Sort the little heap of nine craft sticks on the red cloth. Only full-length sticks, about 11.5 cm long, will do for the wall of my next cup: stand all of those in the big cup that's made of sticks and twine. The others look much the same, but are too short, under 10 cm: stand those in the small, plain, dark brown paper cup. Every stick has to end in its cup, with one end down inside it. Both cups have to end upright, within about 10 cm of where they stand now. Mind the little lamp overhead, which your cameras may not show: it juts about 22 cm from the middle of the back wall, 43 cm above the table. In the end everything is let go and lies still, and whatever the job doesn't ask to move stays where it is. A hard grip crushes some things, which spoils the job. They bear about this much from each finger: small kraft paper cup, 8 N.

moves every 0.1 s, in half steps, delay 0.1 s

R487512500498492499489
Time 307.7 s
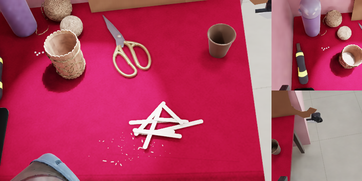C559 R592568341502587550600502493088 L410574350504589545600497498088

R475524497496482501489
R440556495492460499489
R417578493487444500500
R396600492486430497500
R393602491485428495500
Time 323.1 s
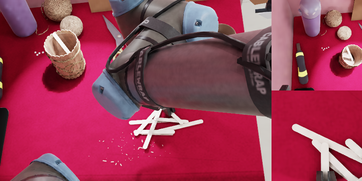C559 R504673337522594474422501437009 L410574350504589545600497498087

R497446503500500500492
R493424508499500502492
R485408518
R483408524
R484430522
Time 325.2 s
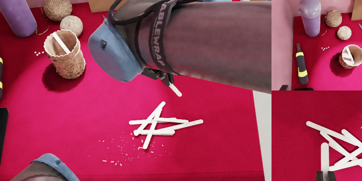C559 R505650346512598484417501444009 L410574350504589545600497498087

R575482580564542534492
R580482584570544530492
R583480583571544526492
R583480583573542520492
R583480583575544517492
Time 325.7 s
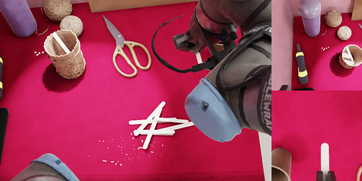C559 R522646365491593537403501474009 L410574350504589545600497498087

R578482577571540509492
R572482571566538505492
R554488551546526502492
R537494533532520501492
R515500512513508500492
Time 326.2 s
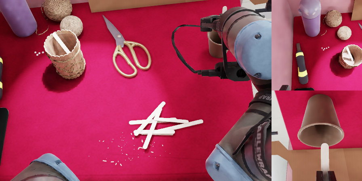C559 R538641381502563578400500503009 L410574350504589545600497498087

R505502504504504499492
hold
hold
hold
hold
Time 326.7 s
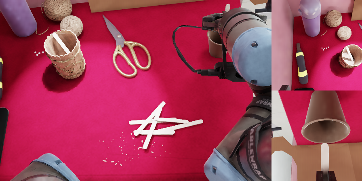C559 R539641382504560580400500505009 L410574350504589545600497498087

R502520507
R503536514
R502558505
R500564489
R499562480
R500548483
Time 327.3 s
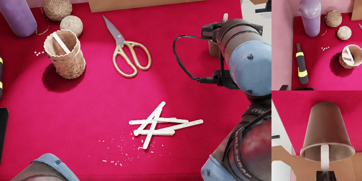C559 R539651383504560580400500505009 L410574350504589545600497498087

R499526491501500498514
R500512494501500498508
R501502498500500500508
hold
hold
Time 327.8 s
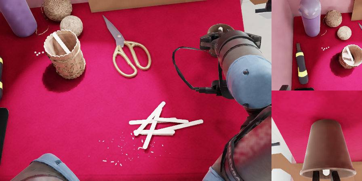C559 R539655381504560580400500505017 L410574350504589545600497498087

hold
hold
R498484493
R498466487
R488448470494490500500
R479444458485482499500
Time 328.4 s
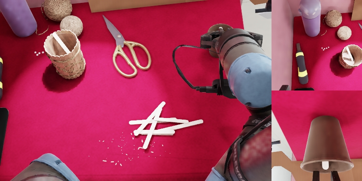C559 R539652379504560580400500505017 L410574350504589545600497498087

R455468443467458497500
R438496435453444494500
R424516428441430487500
R421516425440428483500
R421516425442426473500
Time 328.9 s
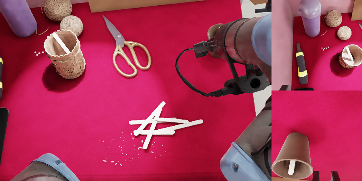C559 R527648365482582554406501467017 L410574350504589545600497498087

R424516423446426468500
R424514423450428461500
R425516424456426458500
R425518424463426450500
R427516427467426445500
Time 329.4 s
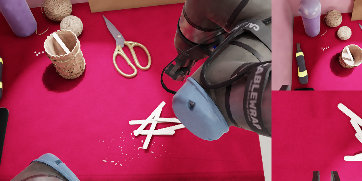C559 R510652348492599507440501420017 L410574350504589545600497498087

R429514432476430444500
R435514438480434448500
R453510453488452462500
R467506469493468472500
R486502486498486487500
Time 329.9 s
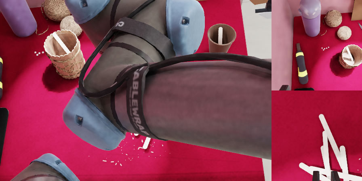C559 R496655334530595495485500401017 L410574350504589545600497498087

R494502494499494496500
hold
hold
hold
hold
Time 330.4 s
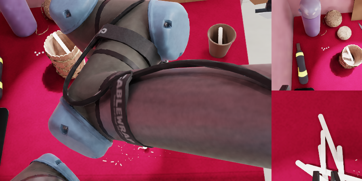C559 R495655333534594497489500401017 L410574350504589545600497498087

R511518500
R520536499
R531566496
R536582496
R529576498
R515558499
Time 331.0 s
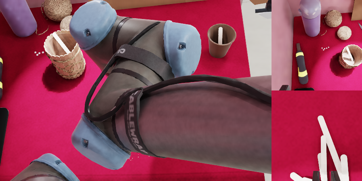C559 R500666332534594496489500401017 L410574350504589545600497498087

R504532499
R502520501
R502508501
R502506501
hold
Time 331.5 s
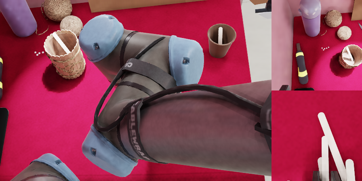C559 R501672332534594496489500401017 L410574350504589545600497498087

hold
R500500500501500498484
R500500500501500498484
R500488500500500500485
R497476501500500500493
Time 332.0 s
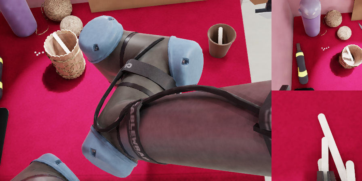C559 R502672332534594497489500401007 L410574350504589545600497498087

R494446500500500500493
R489426500500500500493
R478410503
R471408504
R473430503
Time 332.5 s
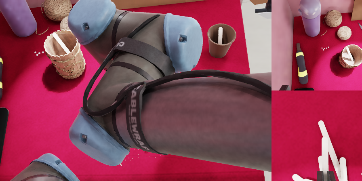C559 R500659333535594496489500401007 L410574350504589545600497498087

R480452501
R490480498
R494488500
hold
hold
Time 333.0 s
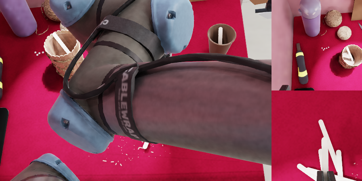C559 R496651333534594496489500401007 L410574350504589545600497498087

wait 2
R505496508502508507493
R513496517502516513493
R536492541507538528493
R551488559510552538493
R566482577519568547493
R566482581525572549493
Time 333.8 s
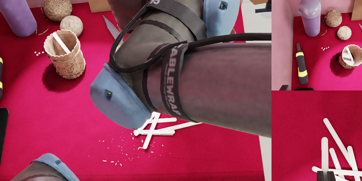C559 R503649341515599495465501406007 L410574350504589545600497498087

R572482584532576548493
R573482586537576545493
R575480587541574538493
R576480589547574534493
R577480587550574527493
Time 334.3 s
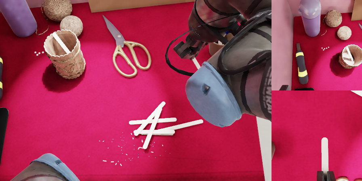C559 R518645361484596524418501442007 L410574350504589545600497498087

R577480587553576524493
R572482582552572515493
R568484576550566510493
R550488554535548502493
R536492536525534503493
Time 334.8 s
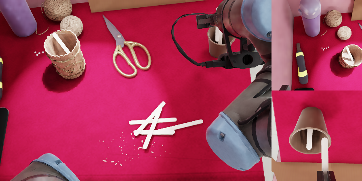C559 R534640379497575566400501495007 L410574350504589545600497498087

R514498516511514500493
R506502506504506499493
hold
hold
hold
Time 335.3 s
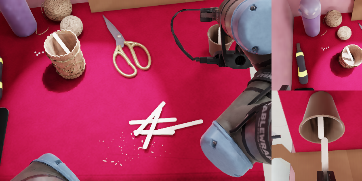C559 R538639383504570572400500505007 L410574350504589545600497498087

hold
R500520511
R501540520
R501568509
R500580489
R499572478
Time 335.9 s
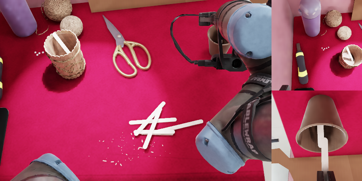C559 R538647385504569572400500505007 L410574350504589545600497498087

R501554481
R502526490500500500514
R502514494500500500510
R500502500500500500510
hold
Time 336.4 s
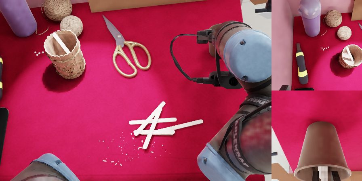C559 R537656382504569572400500505017 L410574350504589545600497498087

hold
hold
R501482492
R501460485
R484442469494488500500
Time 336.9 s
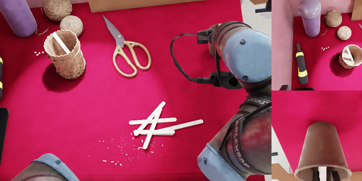C559 R538654381504570572400500505017 L410574350504589545600497498087

R469442457485478501500
R437470439467452497500
R415496431455436494500
R398514425449422488500
R396514422449422483500
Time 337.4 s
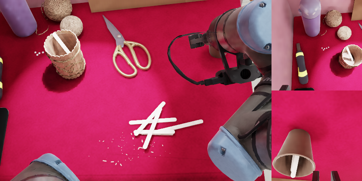C559 R526648369487584553403501474017 L410574350504589545600497498087

R399514421452422474500
R399514421454422468500
R399516421461422462500
R398516423464420459500
R399516421472420454500
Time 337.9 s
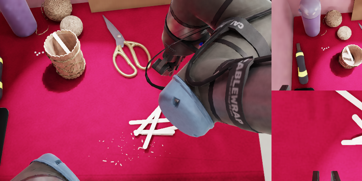C559 R503651351489599509437501423017 L410574350504589545600497498087

R400516423475420451500
R405514427484424450500
R409514433488426451500
R433510450497446463500
R453508466499462474500
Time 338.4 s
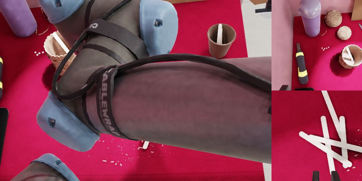C559 R482655335527596498492500400017 L410574350504589545600497498087

R480504484500484489500
R489502494499492496500
hold
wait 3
R512496496500494500500
R524492492500488500500
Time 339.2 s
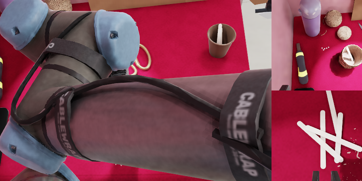C559 R478656332535594502504500400017 L410574350504589545600497498087

R554486479500468500500
R573480469500452500500
R584478456500430500500
R580480450499418502500
R550490446499406502500
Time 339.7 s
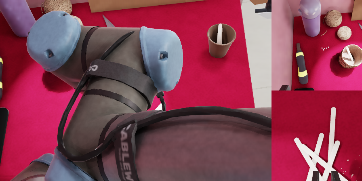C559 R491652326532594513537500407017 L410574350504589545600497498087

R520500444500400500500
R476512449500408500500
R455520454500418500500
R451518470500444500500
R464514481500462500500
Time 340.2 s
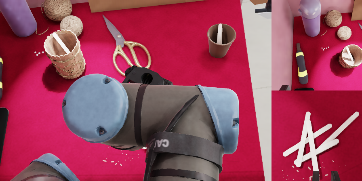C559 R491653314516594530588500453017 L410574350504589545600497498087

R485506495500486500500
R494504498
hold
hold
hold
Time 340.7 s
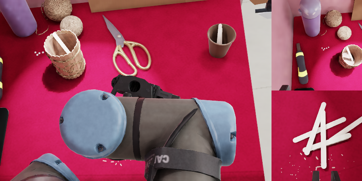C559 R487655313512594532593500463017 L410574350504589545600497498087

hold
R505518508
R509536516
R513566528
R514582533
R512576526
R505558515
